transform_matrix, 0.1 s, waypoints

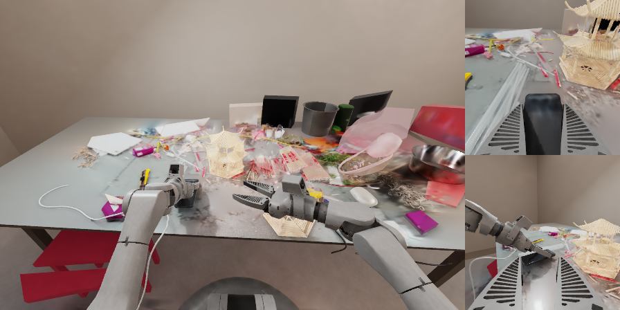R 365 -1 157, 50 85 -16, 87 -50 0, 67. L 520 234 41, 81 0 -58, 1 -100 1, 74. Base. Camera -118 24 612, 84 1 -54, 2 -100 0
right matrix: 0.081 0.865 0.495 0.365 0.135 -0.502 0.855 -0.001 0.988 -0.002 -0.157 0.157; gripper: 0.067
left matrix: 0.580 0.009 0.814 0.520 0.015 -1.000 0.001 0.234 0.814 0.012 -0.580 0.041; gripper: 0.074
base: 0.000 0.000 0.000

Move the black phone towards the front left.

right matrix: 0.085 0.865 0.494 0.365 0.135 -0.502 0.854 -0.001 0.987 -0.006 -0.160 0.157; gripper: 0.069
left matrix: 0.580 -0.135 0.803 0.484 -0.066 -0.991 -0.119 0.237 0.812 0.016 -0.583 0.040; gripper: 0.068
base: -0.001 0.000 0.000
